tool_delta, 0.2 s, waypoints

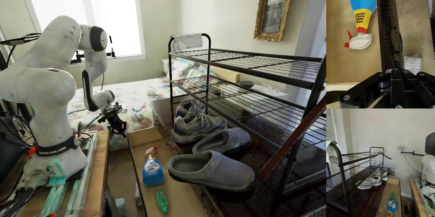R -304 596 894, 50 77 -40, -87 45 -22, 0. Camera 427, -3 42 91, 100 7 0

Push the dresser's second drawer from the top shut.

R458427534512493503500
